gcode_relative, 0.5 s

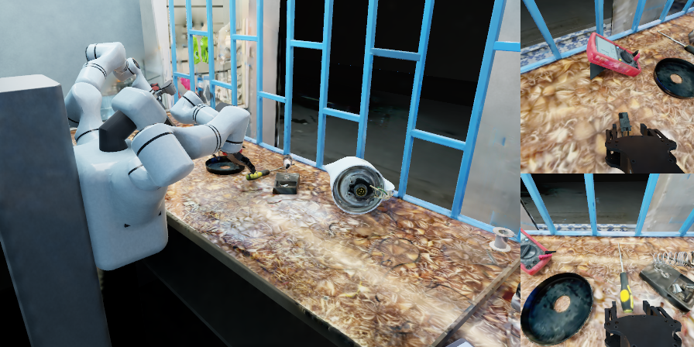R 459 78 50, 65 3 -76, 5 -100 0, 53. L 433 457 57, 44 -25 -86, -50 -87 0, 50. Camera -335 -907 559, 60 70 -39, 76 -66 0

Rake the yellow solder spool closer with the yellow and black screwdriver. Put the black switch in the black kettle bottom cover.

T1 G91 G1 X28.1 Y0.8 Z-28.6 A-0.3 B0.1 C0.3 S53.1
T2 G91 G1 X15.3 Y-9.5 Z-31.4 A0.1 B0.1 C-1.6 S51.3
